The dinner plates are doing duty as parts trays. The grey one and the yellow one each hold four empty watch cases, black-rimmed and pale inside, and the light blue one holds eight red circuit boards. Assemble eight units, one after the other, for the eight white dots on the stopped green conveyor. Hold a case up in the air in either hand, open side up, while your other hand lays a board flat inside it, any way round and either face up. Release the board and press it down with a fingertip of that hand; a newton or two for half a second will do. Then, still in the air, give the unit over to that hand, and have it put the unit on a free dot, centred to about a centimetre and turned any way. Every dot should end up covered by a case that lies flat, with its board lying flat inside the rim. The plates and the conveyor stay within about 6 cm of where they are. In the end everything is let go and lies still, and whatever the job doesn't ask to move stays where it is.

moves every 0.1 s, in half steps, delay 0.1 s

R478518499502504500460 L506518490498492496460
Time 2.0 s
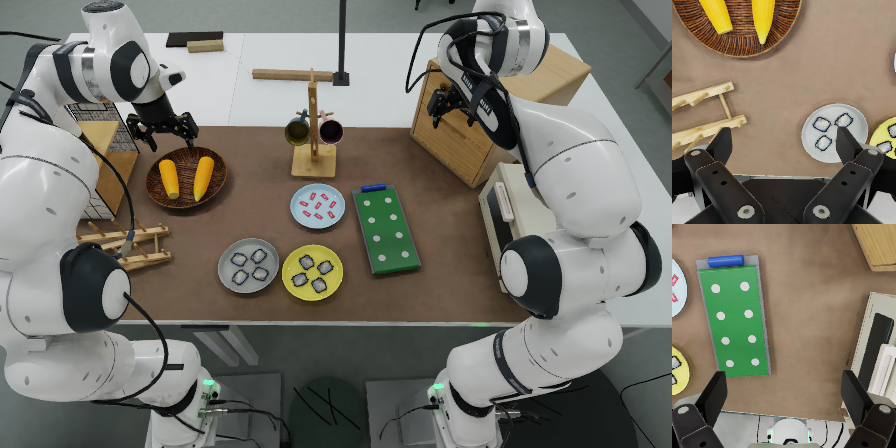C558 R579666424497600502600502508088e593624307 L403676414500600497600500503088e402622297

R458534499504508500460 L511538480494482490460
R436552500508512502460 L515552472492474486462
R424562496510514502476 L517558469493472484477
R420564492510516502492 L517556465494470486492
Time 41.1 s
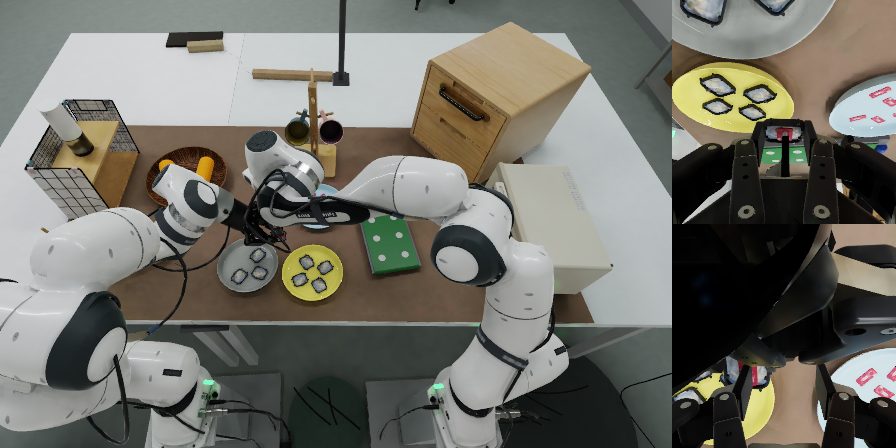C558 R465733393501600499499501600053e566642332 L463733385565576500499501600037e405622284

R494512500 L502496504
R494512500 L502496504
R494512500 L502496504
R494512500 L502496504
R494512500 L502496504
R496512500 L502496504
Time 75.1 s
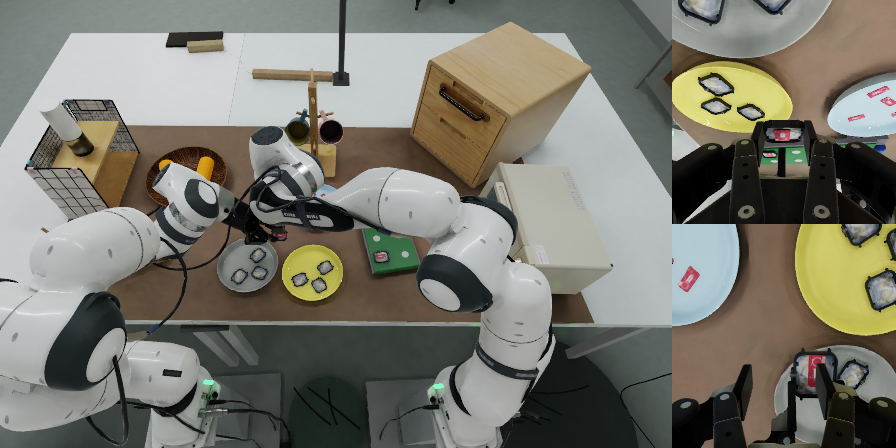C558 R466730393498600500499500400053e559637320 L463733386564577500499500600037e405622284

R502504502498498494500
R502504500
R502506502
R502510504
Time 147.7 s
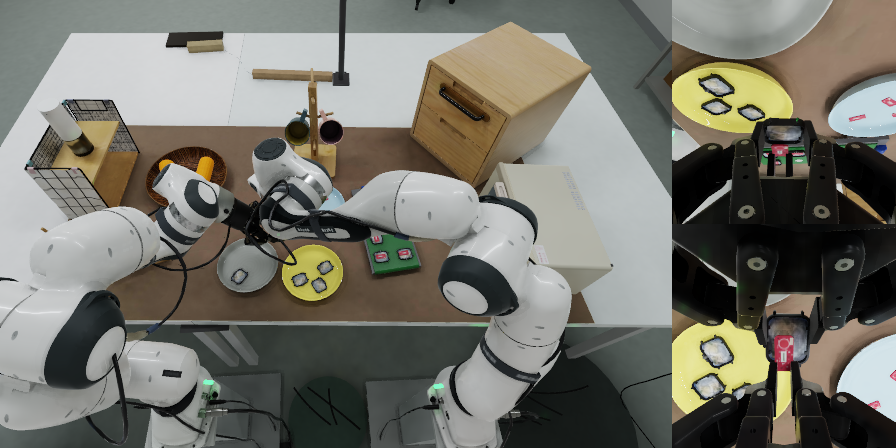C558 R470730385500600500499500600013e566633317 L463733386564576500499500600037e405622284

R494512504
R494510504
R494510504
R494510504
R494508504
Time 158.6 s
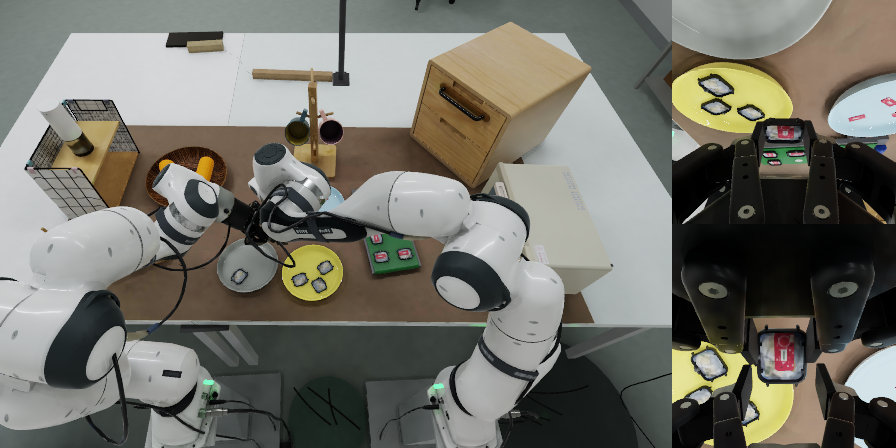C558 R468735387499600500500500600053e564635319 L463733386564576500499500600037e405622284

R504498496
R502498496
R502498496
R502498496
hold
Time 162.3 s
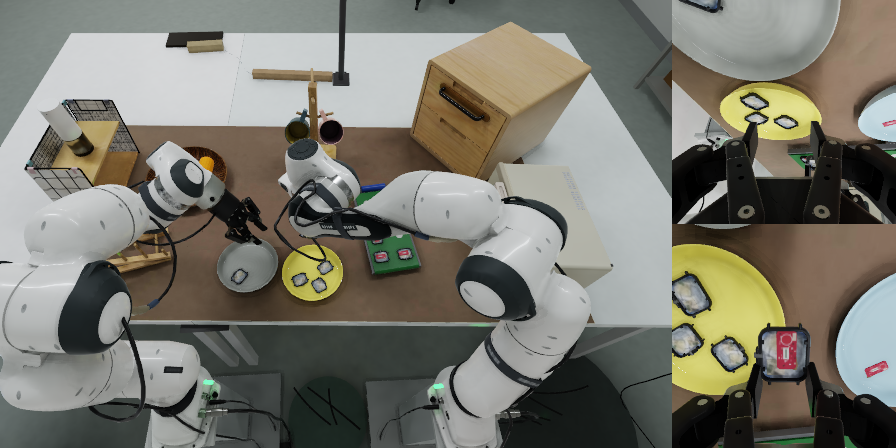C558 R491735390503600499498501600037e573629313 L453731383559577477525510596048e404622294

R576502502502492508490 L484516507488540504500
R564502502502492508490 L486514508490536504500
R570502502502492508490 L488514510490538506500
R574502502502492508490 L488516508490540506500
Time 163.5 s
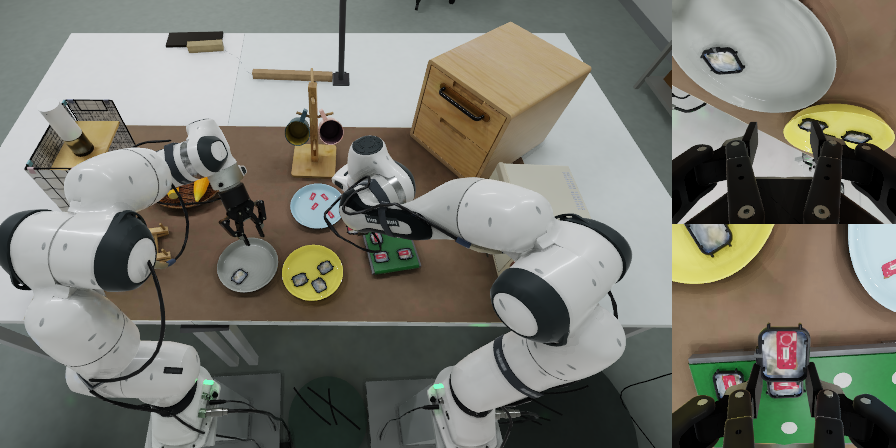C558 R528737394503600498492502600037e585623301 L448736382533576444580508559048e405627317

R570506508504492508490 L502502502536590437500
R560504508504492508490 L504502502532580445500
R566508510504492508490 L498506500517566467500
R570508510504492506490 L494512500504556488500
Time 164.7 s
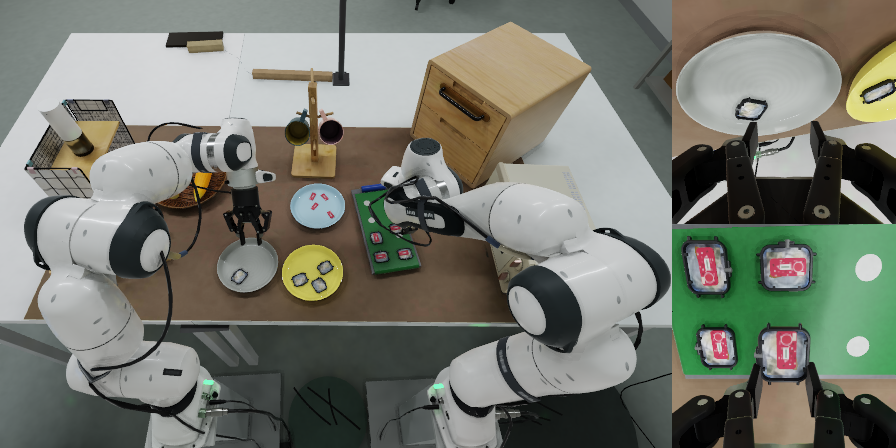C558 R559743397503600497486503599037e591622297 L444740381502577436598486487048e409631325

R510536510506496506490 L502520502500544510500
R500532510504496506490 L502516502500536508500
R494534510504496504490 L504518502500540510500
R494532514504496504490 L502520502502544510500
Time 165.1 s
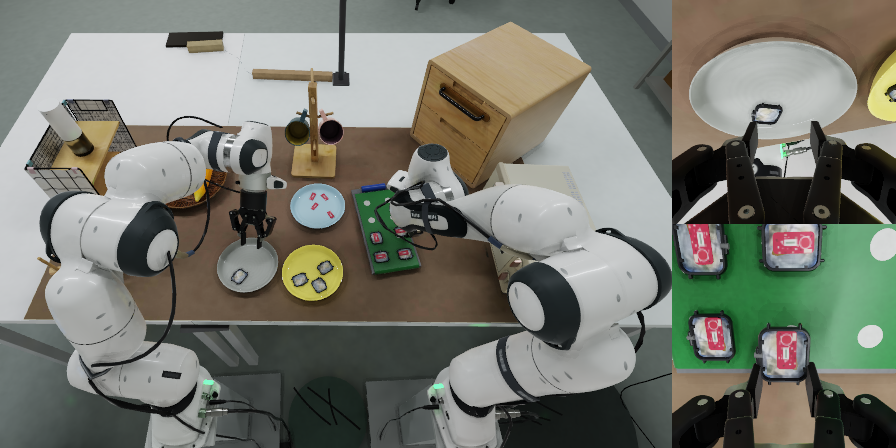C558 R563747396502600498486502599037e592622298 L443743381486577438595493470048e412632328

R494526514504496504490 L504516502502538508500
R494522514504496504490 L508518500502534506500
R494518514504496504490 L506520502502530506500
R494516514504498504490 L504522502502530504500
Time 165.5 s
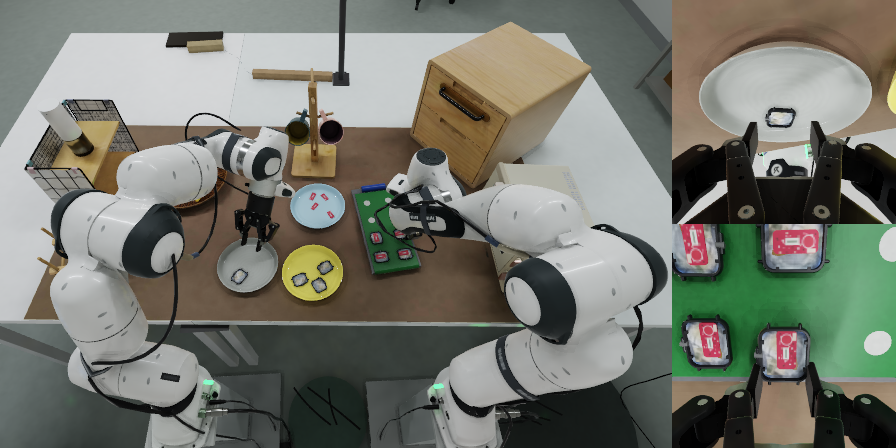C558 R562750396502600498486502599037e591623300 L442745381472577442589498454048e414633328

R494516514504498504490 L506526502500522502500
R494516514504498504490 L508528500500516500500
R494514514504498504490 L508526502500510498500
R496512514504498504490 L508522502500508498500
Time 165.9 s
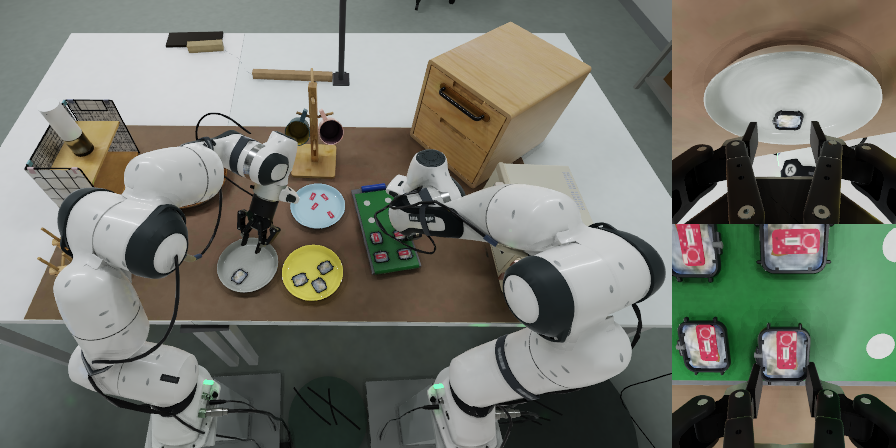C558 R562752396502600498486502599037e591623301 L441746381465576445585501448048e415634329

R496508514504498504490 L510518502502508496500
R496508514504498504490 L510514504502508496500
R494506514504498504490 L510512504502506496500
R494506514504498504490 L510512502502506496500
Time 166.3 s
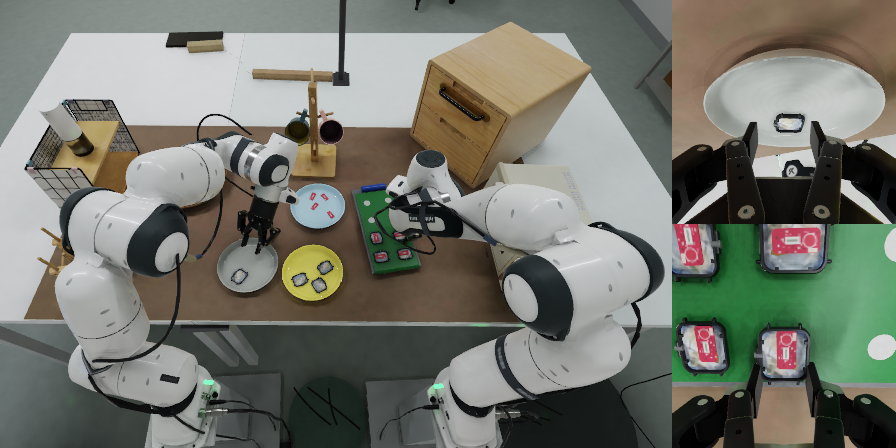C558 R562752396502600498486502599037e591623301 L441747381465575445585501447048e416634330

R496506512 L508512500502506498500
R496506508 L506510498
R498504504 L502506498
L498502498
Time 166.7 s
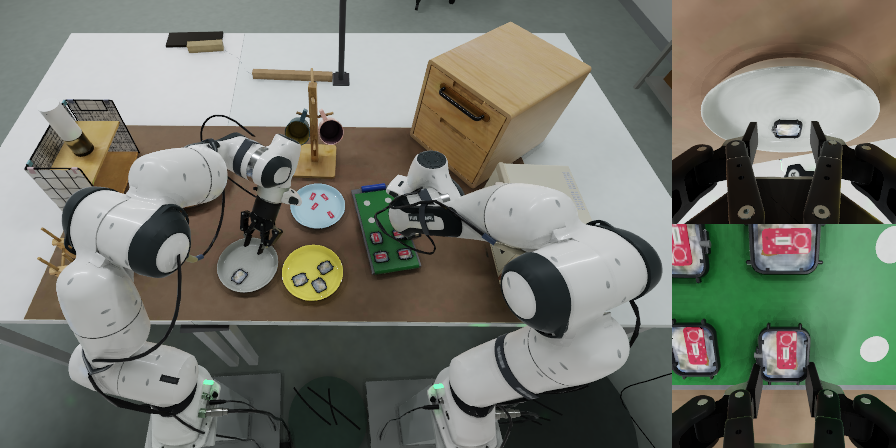C558 R562753398500600500485500599037e591623302 L443749382464576446583500445048e416634330

L494500500
R498496500 L494500500
R498496500
hold
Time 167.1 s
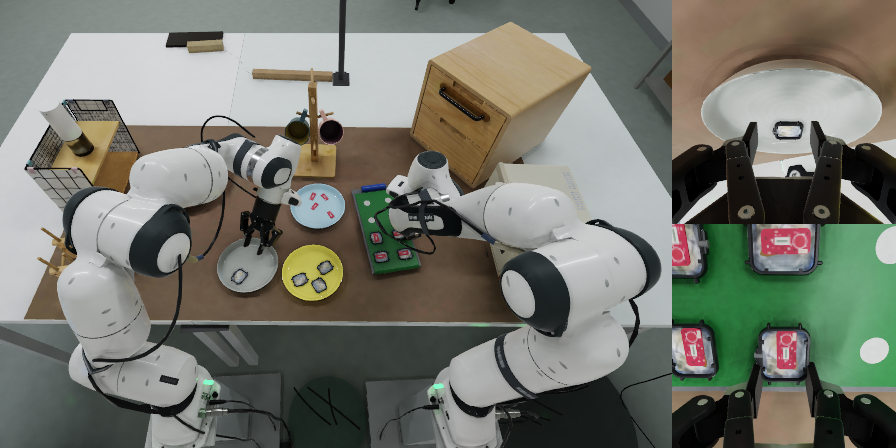C558 R562753398500600500485500599037e591623302 L442749382464576446583500445048e416634330

hold
L502496498
L502496498
hold
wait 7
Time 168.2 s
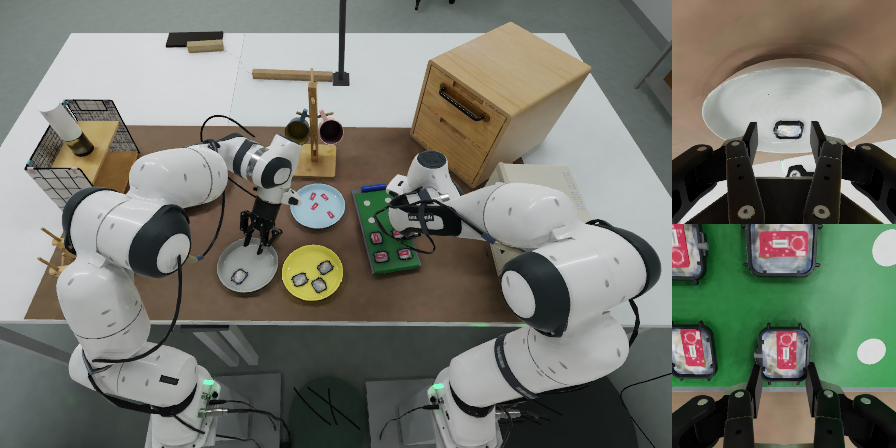C558 R562753398500600500485500599037e591623302 L443749382464576447583500444048e416634330

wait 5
R500500498500500500514
R500500498500500500510
R500500498500500500510
hold
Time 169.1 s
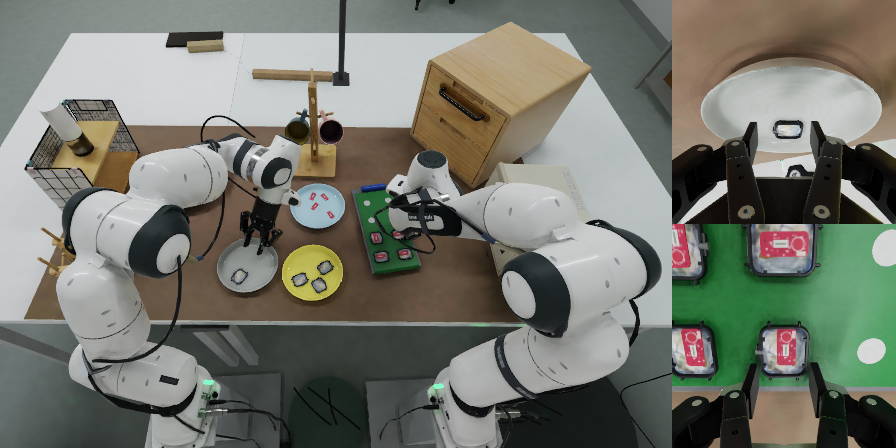C558 R562753398500600500485500599048e591623302 L443749381464576447583500444048e416634330

R500488498
R500476500
R490458506500510500500 L491502484
R478442511500522500500 L481502467
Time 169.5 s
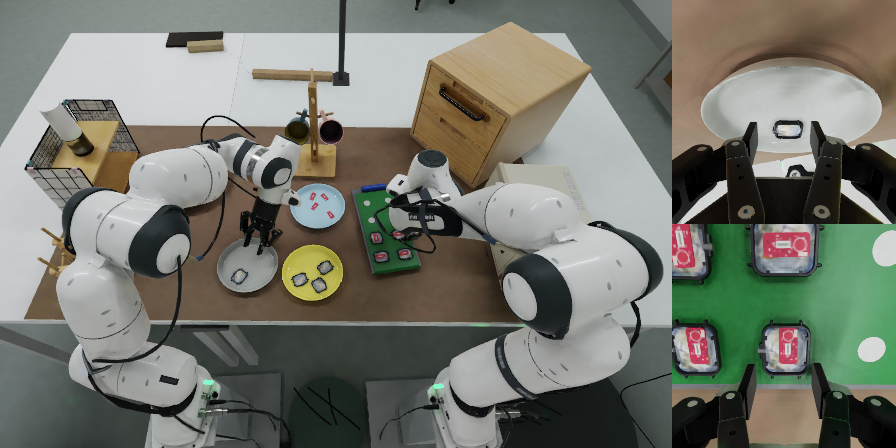C558 R561751398500600500485500599047e591623301 L442749381464576446583500444048e416634329

R457446523500538500500 L470506445
R441456530500548500500 L460508431
R429474536500554498500 L462512429
R423488542500556498500 L466514431
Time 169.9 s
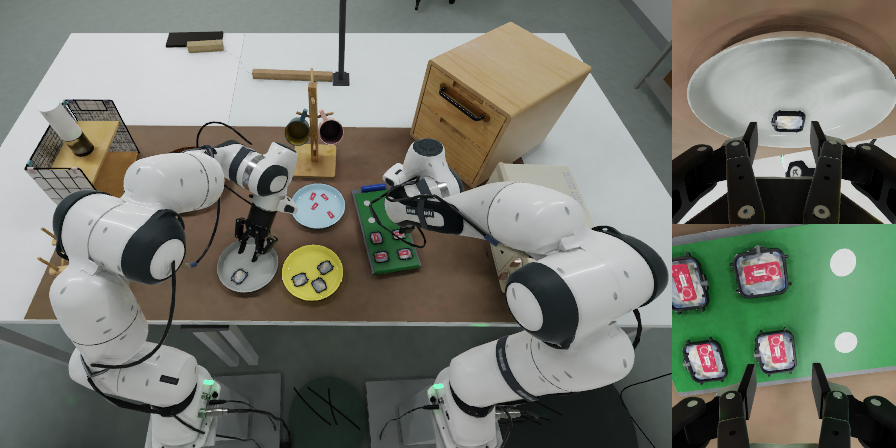C558 R555742400499600500506500600047e590622299 L437750373462575446583502444048e415631325

R419502545498556498500 L476518447502498494500
R418512551498556498500 L483522459500500494500
R420520554498558498500 L493516476500500492500
R420524556498558496500 L500512488500500492500
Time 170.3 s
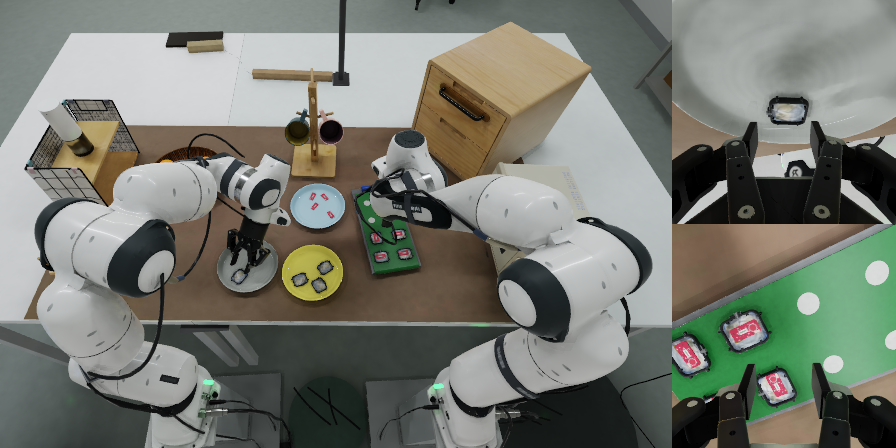C558 R544740403498600500530500595047e588623303 L434752367462575446583502444048e414629319

R422528556498558496500 L506506496500500492500
R422528558498556494500 L508502500500500494500
R422532558498556494500 L508502500500500494500
R424532556498556494500 L508502500498500494500
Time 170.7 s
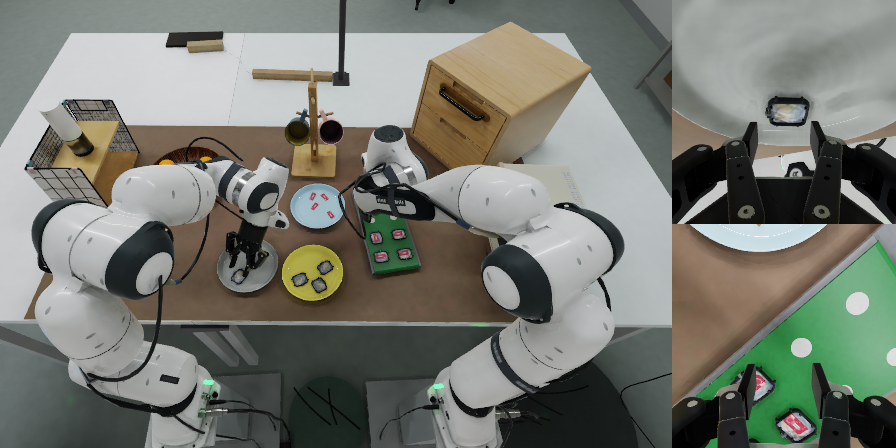C558 R533742409498600500557501582047e584626311 L433753366462576447583502444048e413628319

R445530546500540494500 L506502500
R451530544500536494500 L504506500
R459530541500534494500 L502512500
R461528539500532494500 L502514500
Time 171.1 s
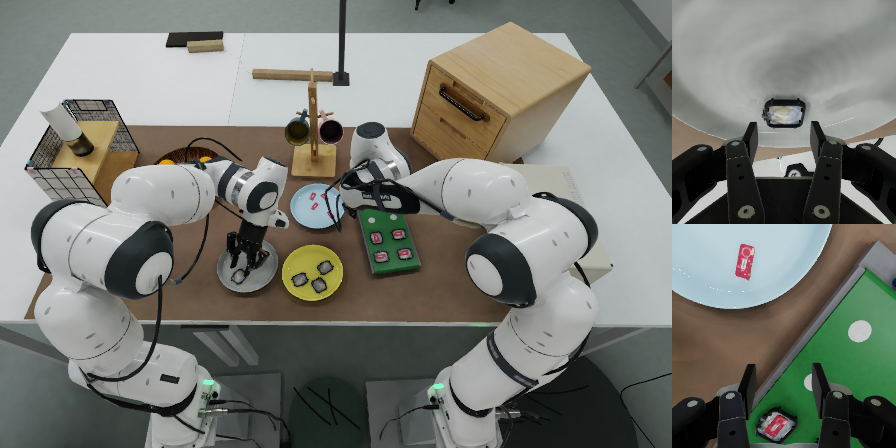C558 R523744413497600499575502566047e580629318 L434753366464576446583500444048e413628319

R469528533500526494500 L502514500
R473528531500520494500 L502514500
R477528527500516494500 L502514502
R481528525502514492500 L502516502
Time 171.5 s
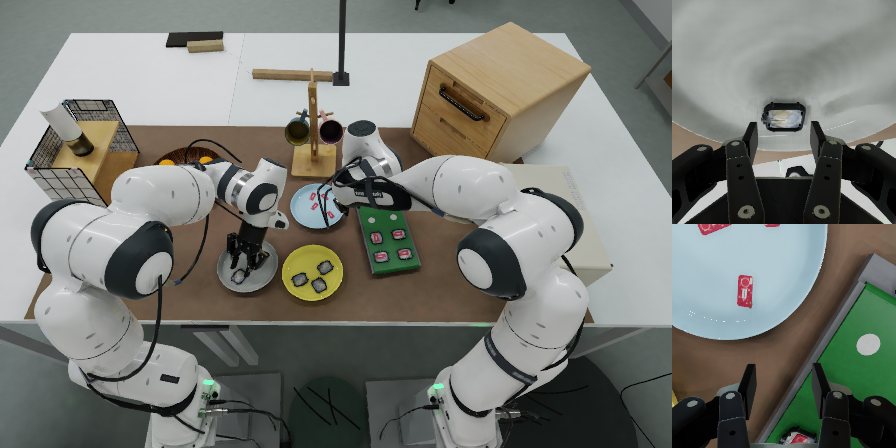C558 R519745415497600499581503558047e578631321 L434754366464577447583500444048e413628319

R483526525502512492500 L502516502
R485526524502510492500 L502516502
R487526522500508494500 L502518502
R489530522500504494500 L502518502
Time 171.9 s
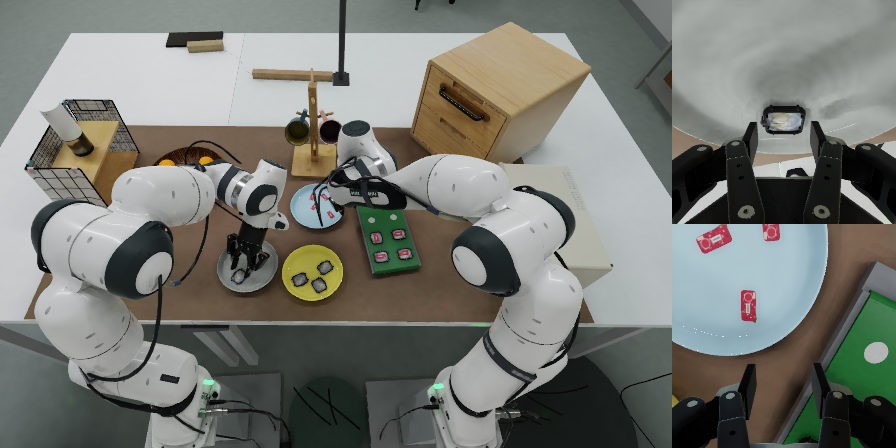C558 R516746417497600499585503553047e577632323 L434755365464577447583500444048e413628319

R493528522502502494500 L502518504
R495526518502502494500 L502514504
R497522518502502494500 L502512504
R500520516502502494500 L502510504
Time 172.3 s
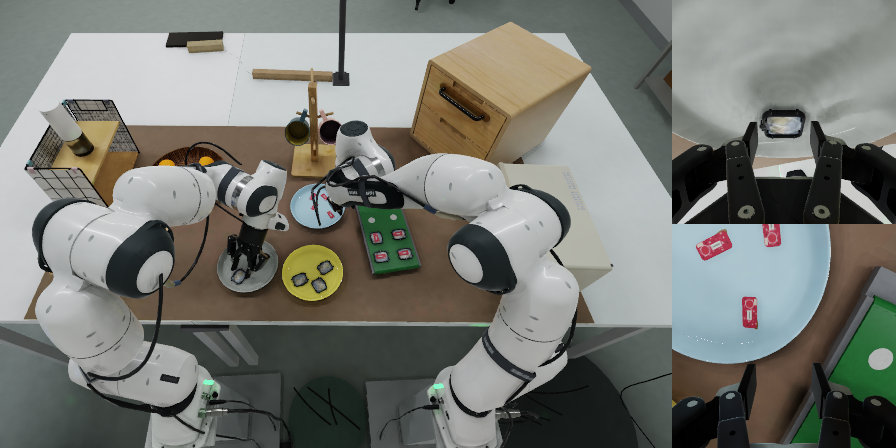C558 R515748417497600499585503552047e576633325 L434756365465577447583500444048e413628319

R500520516502502494500 L502510504
R500520516502500494500 L502510504
R500518514502500494500 L502506506
R500514512 L502502506
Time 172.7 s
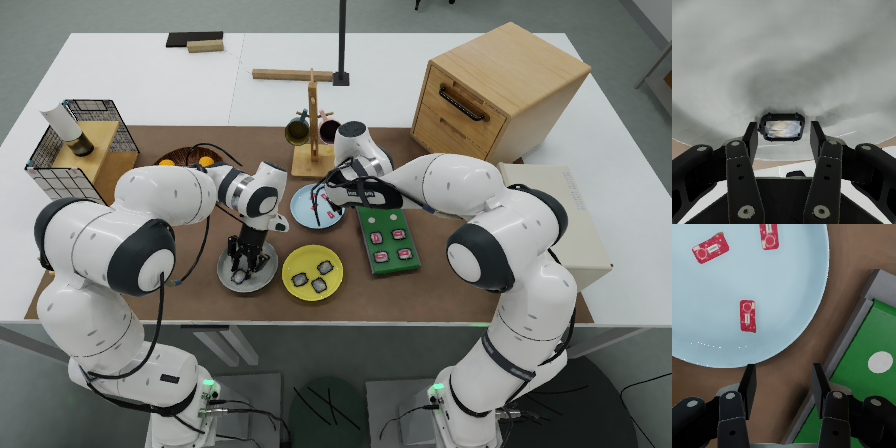C558 R515749418499600499585502552047e575634326 L434757365465576446583499444048e413629320

R500506508 L502498508
R500500504 L500496508
R502496500 L500496506
R502496498 L498496502
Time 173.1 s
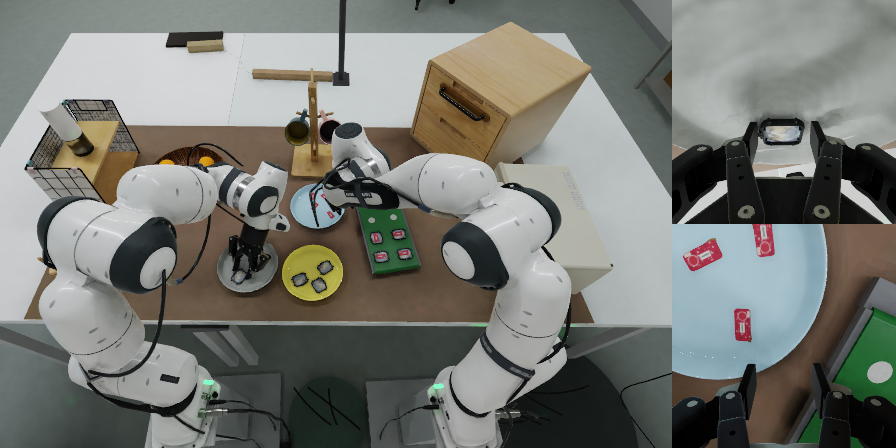C558 R515750420500600500585500552047e574635327 L434758366465577446583499444048e414629321

R502496496 L496498500
R502498496 L496498498
R502498496 L494498498
R502498496 L496498498
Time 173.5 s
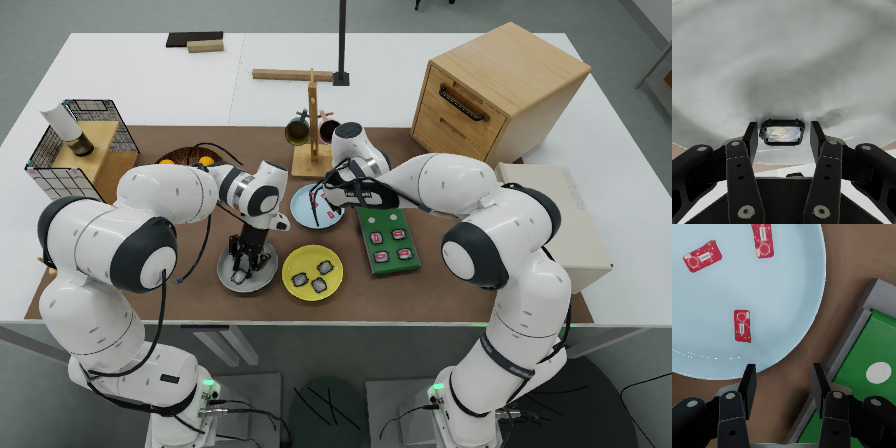C558 R515750420500600500585500552047e574635327 L434758366465577446583499445048e414629321

R502498496 L496498498
R502498496
R502498496
R502498496
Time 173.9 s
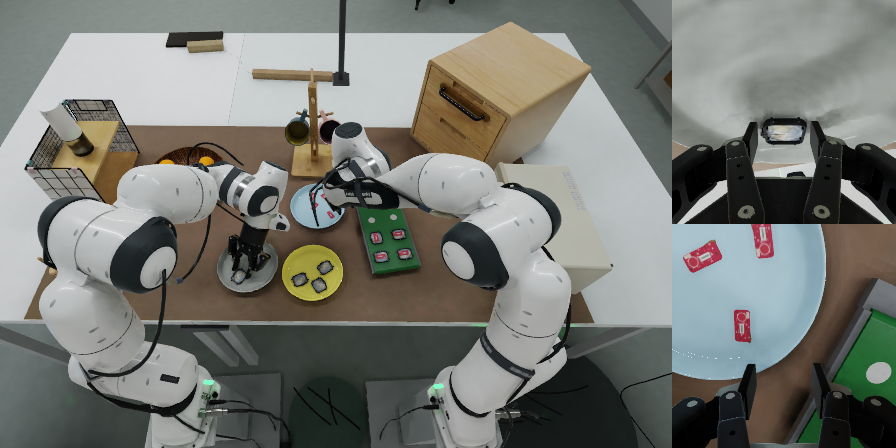C558 R515750420500600500585500552047e574635327 L434758366464576446583500444048e414629321

R502498496
R502498496500500500483 L500498500500500500460
R502500496500500500483 L500498500500500500460
R502500496500500500484 L500500500502500500460
R502500496 L502500500502500500463
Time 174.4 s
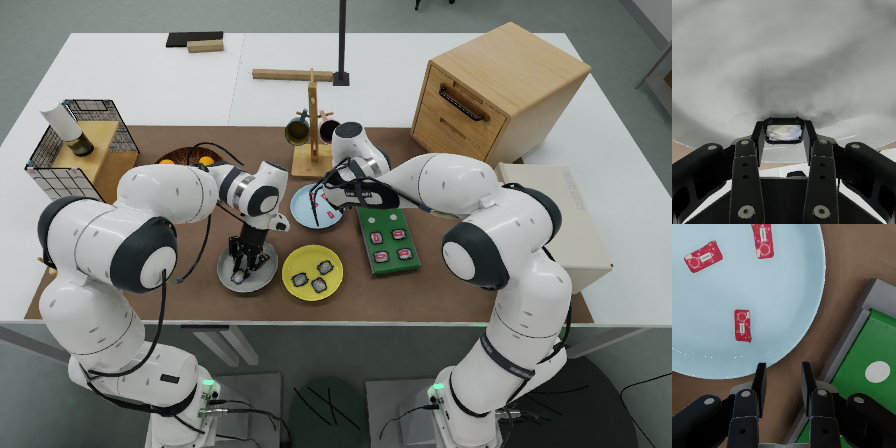C558 R515750420500600500585500552030e574635327 L434757366464576446583500444037e414629321

L502488500502500500464
L502476500500500500464
L502462500500488500490
L504452500502476498490
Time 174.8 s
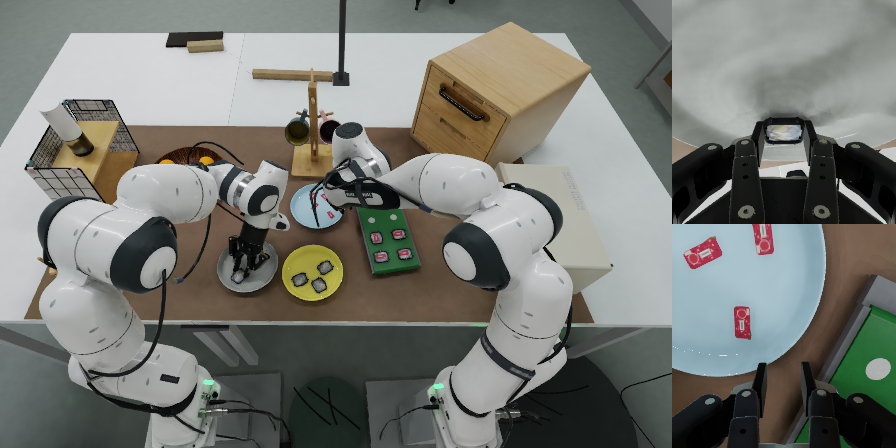C558 R515750419500600500585500552030e574635327 L434756366464576446583500445037e414629321

L508452500502462498490
L512454498502452496490
L516458498500446494490
L520462501500442494490
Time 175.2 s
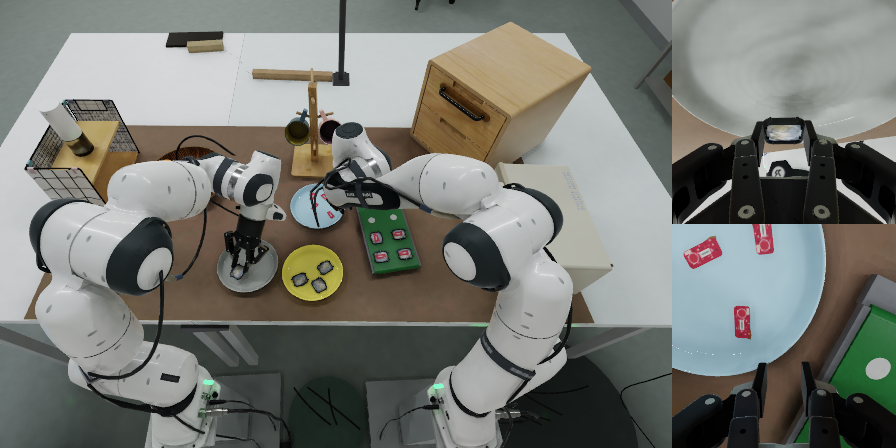C558 R515750419500600500585500552030e574635327 L434750367474576441592502462037e412628319

L524464503500442494490
L526466505500442496490
R484500507 L528466507500442496490
R470500513 L530466507500442496490
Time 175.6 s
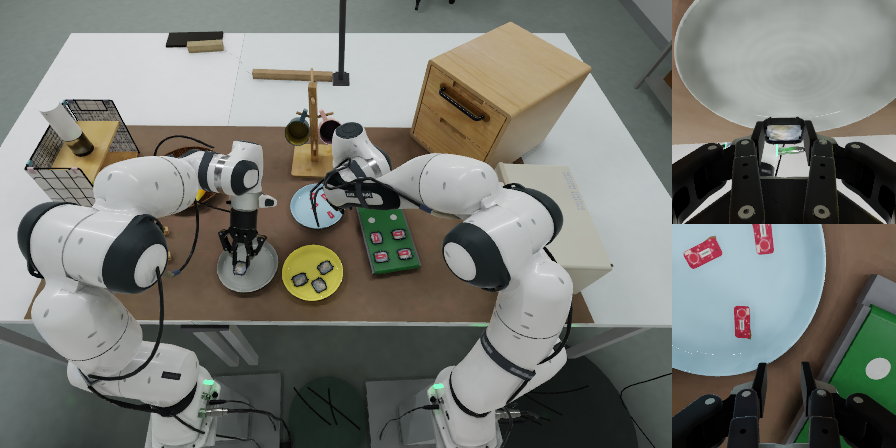C558 R515750419500600500585500552030e574635327 L437747368489576436599502485037e410628319

R445500524 L532468509500442496490
R423502534 L532468509502440496490
R417512539 L532470511502440496490
R417520539496498498500 L532472513502440496490
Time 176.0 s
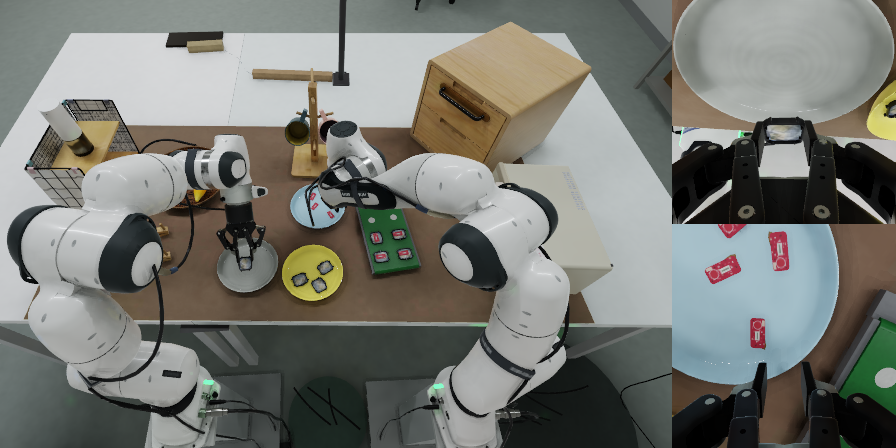C558 R509748421499600501585500552030e572636328 L440743370507576435599502513037e408627317

R441534532 L532476513504440496490
R463544523 L530480513504440496490
R484546515 L530484513506440496490
R492540510 L530486513506440498490
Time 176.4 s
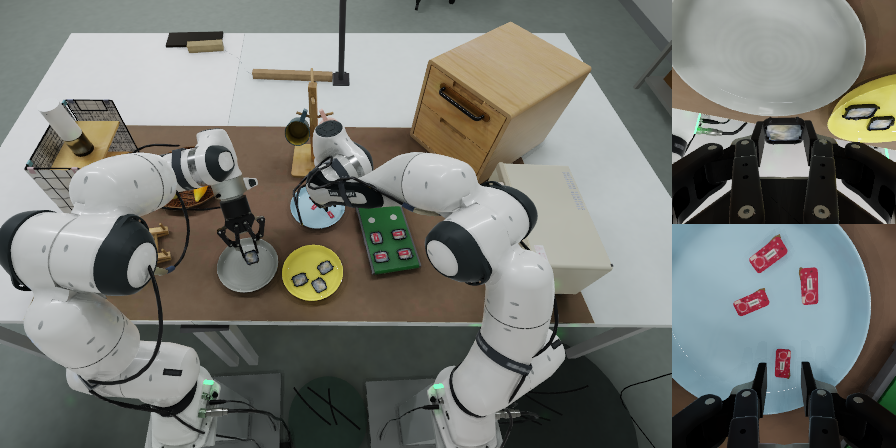C558 R502752423500600501585500553030e568640332 L445739373524575439592502539037e406626315

R492526512 L530488513506438498490
R490516514 L528488513506438498490
R490510516 L528488513508438498490
R488510516 L526488515508438500490
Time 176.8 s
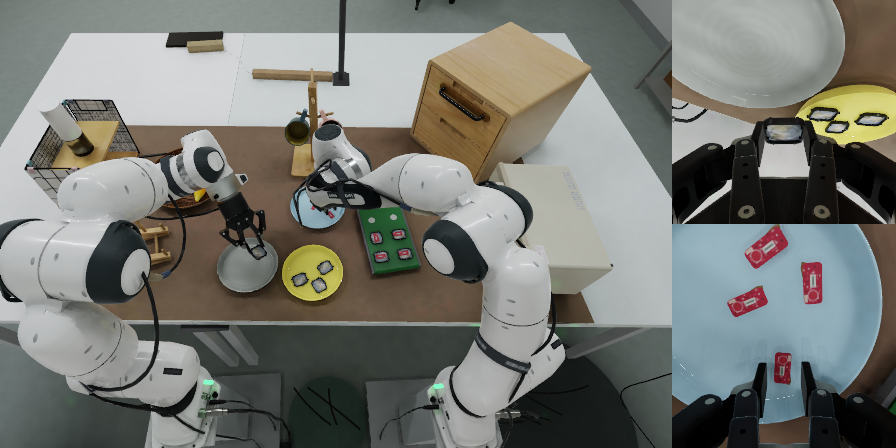C558 R502755422501600499585500553030e568642333 L450737376540575447578503562037e405624310

R488510516 L524488515508436500490
R490510514 L524488515506436500490
R492508510 L522490515506436500490
R494506506 L519490517506436500490
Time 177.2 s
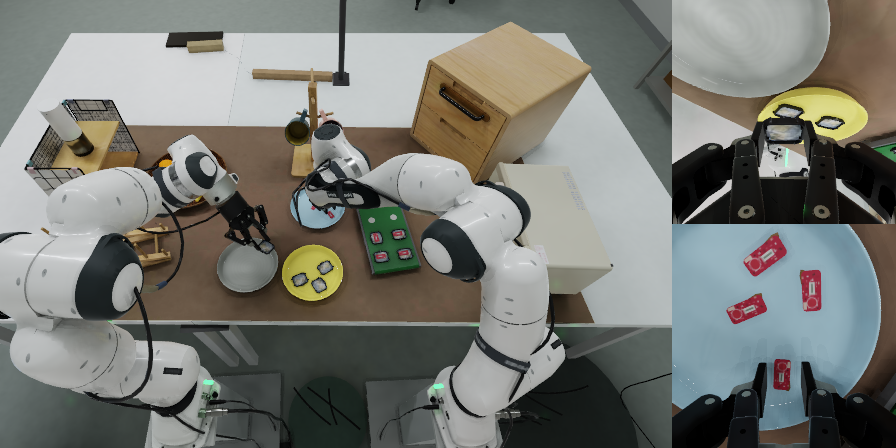C558 R501756424501600500585500553030e567643334 L455735380553576462555503583037e405623303

R496508502 L519492517506436500490
R498510500 L520492515506438500490
R500512498 L520494513506440502490
R502512498 L516494510506446502490
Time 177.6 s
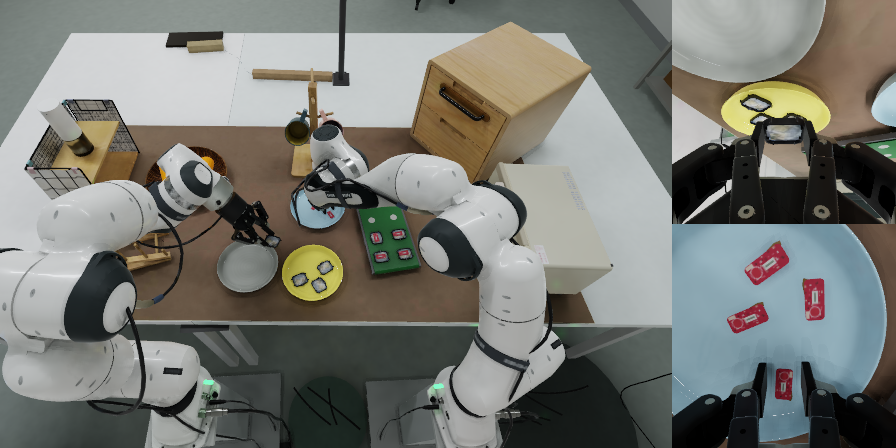C558 R500758425500600500585500553030e566644336 L459734383562575479530502595037e405622295

R502510498 L512496508506452502490
R504506498 L508496508506458502490
R504504498 L506498508506464502490
R504504498 L504498510506466502490
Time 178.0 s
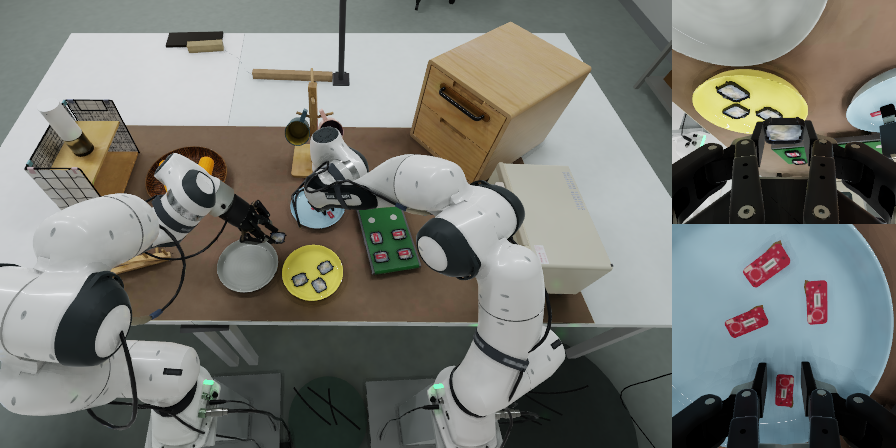C558 R500759425500600500585500553030e566645336 L462733384564576489514502599037e405622290

R504504498 L502500508504470502490
R504504498 L498502506504476502490
R504504498 L494502504504482502490
R504504498 L490502502506486502490
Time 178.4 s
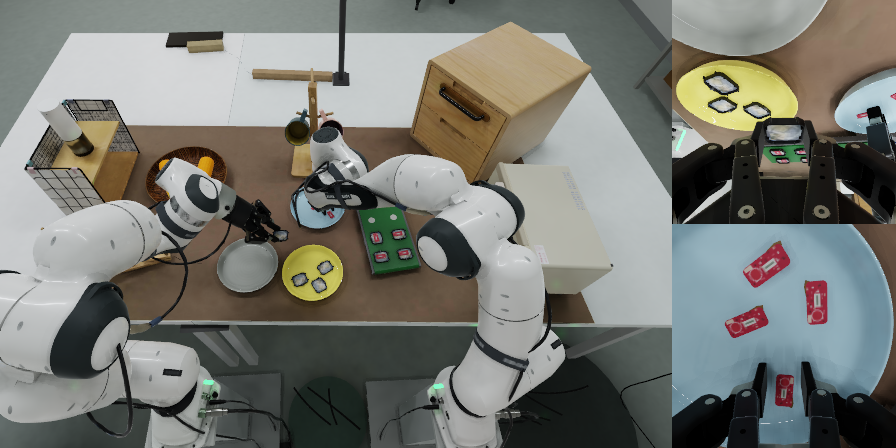C558 R500759425500600500585500553030e566645336 L464733386565576495505502600037e405622287

R504504498 L490502502506488502490
R504504498 L490502502506490502490
R504504496 L490502500506490502490
R504504496 L492502498504492500490
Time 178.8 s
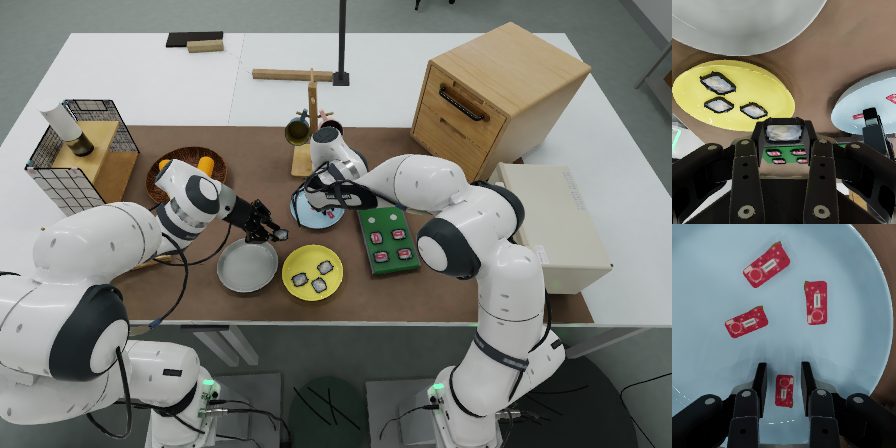C558 R500759425500600500585500553030e566645336 L464733386564576497502502600037e405622286

R504504496 L494500498502494500490
R504504496 L496500498
R504504496
R504504496
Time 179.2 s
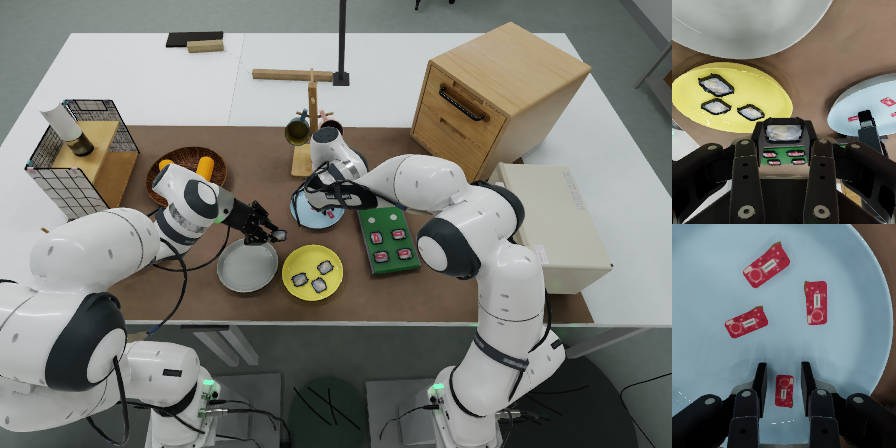C558 R500759425500600500585500553030e566645336 L463733385564577501499500600037e405622284

R504504496
R504504496
R504504496
R504504496
R504504496
R504504496
R504504496
R504504496500500500471
R504504496500500500471
